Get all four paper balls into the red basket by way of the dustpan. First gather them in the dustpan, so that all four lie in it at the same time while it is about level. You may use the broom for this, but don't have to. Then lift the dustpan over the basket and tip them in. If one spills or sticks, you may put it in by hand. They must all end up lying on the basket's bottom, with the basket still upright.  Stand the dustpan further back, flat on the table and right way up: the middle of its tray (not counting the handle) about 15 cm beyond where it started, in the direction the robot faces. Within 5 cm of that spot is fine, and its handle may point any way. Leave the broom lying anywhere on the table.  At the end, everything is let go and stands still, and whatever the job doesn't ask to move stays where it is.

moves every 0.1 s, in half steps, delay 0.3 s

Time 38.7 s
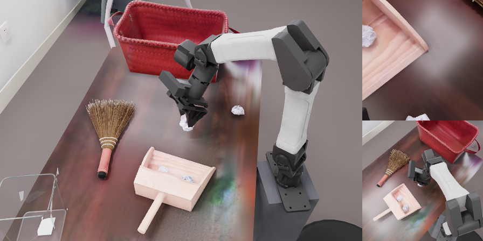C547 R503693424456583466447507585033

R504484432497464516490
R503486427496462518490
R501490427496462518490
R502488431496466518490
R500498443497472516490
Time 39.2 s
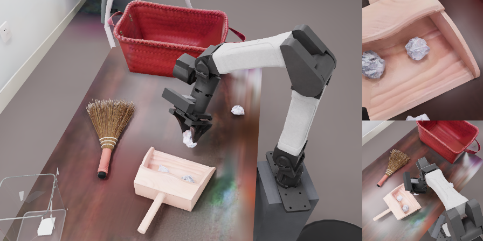C547 R505693411462580454430508571033

R496506454497478516490
R494510462497482514490
R494506468498484512490
R493500477498488512490
R491502484499492510490
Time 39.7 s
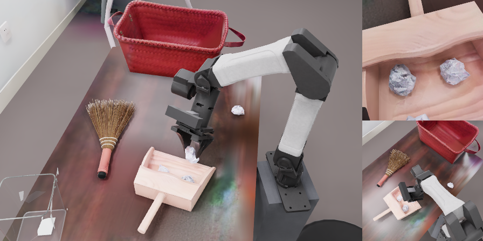C547 R506696398469577444417507556033

R491504489499494510490
R491506489499496508490
R494508487498496506490
R494508485
R494510487
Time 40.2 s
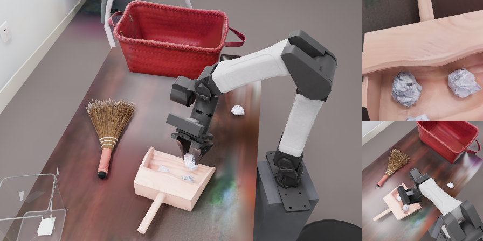C547 R505699395469576443415504552033

R497508489
R501504492
R500500494
R497498495
R497498495
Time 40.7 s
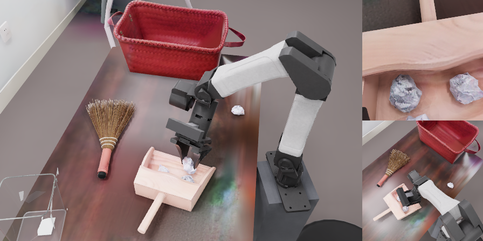C547 R505701393469576443414503550033

R497498495
R499498496
hold
hold
hold
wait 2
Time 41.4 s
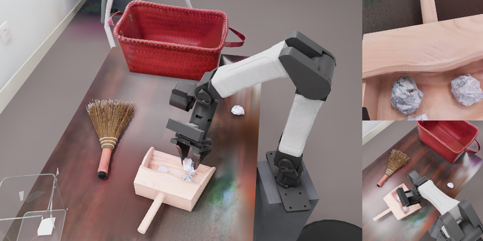C547 R505701393468575442414503550032

R499500502502500501526
R499500502502500501526
R500500500502500501522
hold
hold
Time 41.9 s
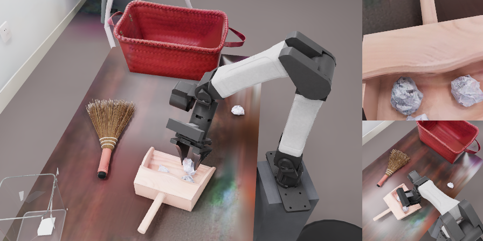C547 R505701393468574441414503550046

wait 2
R504470512
R509444518
R517420544505510504500
R511406573512520515500
R524426586515530513500
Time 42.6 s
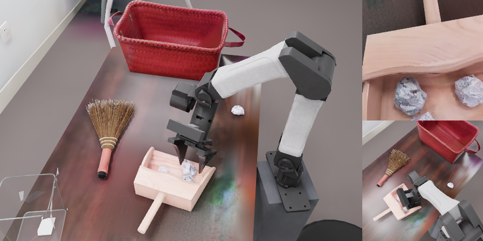C547 R507701391471575440414508550058

R535452583516532509500
R527472564513524504500
R537482561511526499500
R549490563509532497500
R541492554509526499500
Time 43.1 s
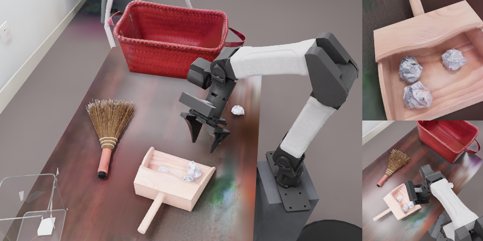C547 R514689403460576448425505566058

R549496550508528496500
R556500552506532494500
R549500544506526494500
R550502546506528494500
R556502552504532493500
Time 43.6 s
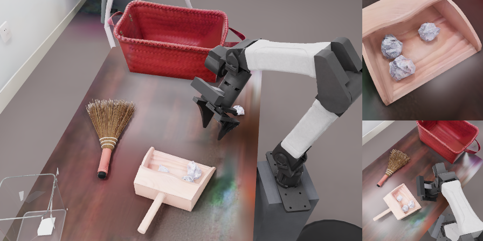C547 R521687413451578461440503580058

R549502542504526493500
R551502544505528491500
R558502549503532491500
R552504540503528492500
R553504543503530492500
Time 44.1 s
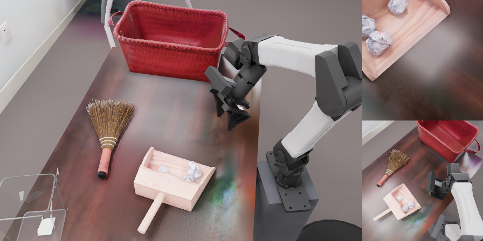C547 R530688423446580474459502591058

R558504549501534492500
R547504541501530492500
R550506546499530491500
R552506553499534491500
R546504551501530492500
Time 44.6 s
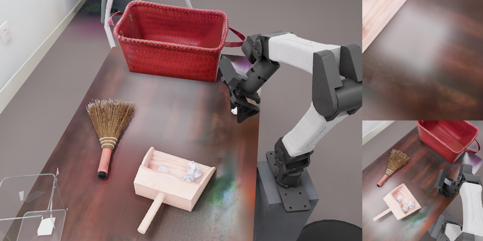C547 R539688432445583487479502598058

R540498551503528492500
R538496551503526492500
R537494552503526492500
R533494547504522495500
R525492540504516495500
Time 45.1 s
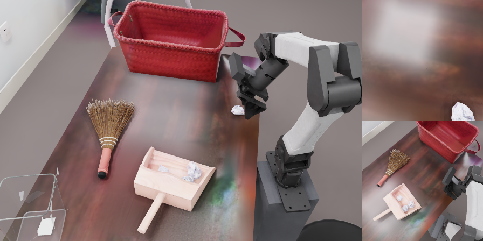C547 R547691438447585495498504600058

R522492537503514497500
R520492536503512497500
R520494536503512497500
R520494534506512496500
R520494534506512496500
